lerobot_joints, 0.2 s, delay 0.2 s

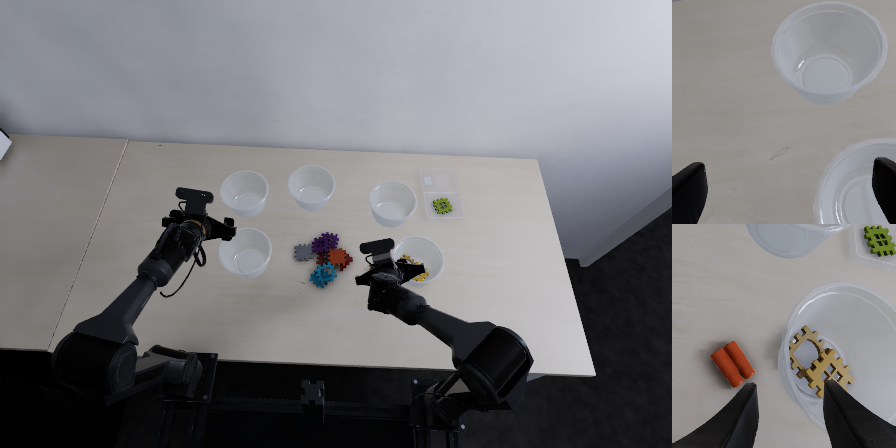R joints 48 88 -43 -52 45 69, 292 -166 129, 61 -17 -78, 16 -93 33, 36. L joints -7 74 -45 23 28 -21, 336 302 194, 65 11 -75, 2 -99 -14, 95. Camera -129 -45 1052, 50 3 -87, 10 -99 2
{"right_j1.pos": 47.5, "right_j2.pos": 87.7, "right_j3.pos": -43.1, "right_j4.pos": -52.4, "right_j5.pos": 44.6, "right_j6.pos": 68.6, "right_grip.pos": 36, "left_j1.pos": -6.5, "left_j2.pos": 74.2, "left_j3.pos": -44.5, "left_j4.pos": 22.6, "left_j5.pos": 28.1, "left_j6.pos": -21.0, "left_grip.pos": 95}

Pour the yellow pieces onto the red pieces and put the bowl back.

{"right_j1.pos": 48.3, "right_j2.pos": 89.9, "right_j3.pos": -44.2, "right_j4.pos": -54.4, "right_j5.pos": 45.8, "right_j6.pos": 70.7, "right_grip.pos": 37, "left_j1.pos": 10.4, "left_j2.pos": 46.5, "left_j3.pos": -30.7, "left_j4.pos": 3.1, "left_j5.pos": 33.3, "left_j6.pos": -3.4, "left_grip.pos": 100}
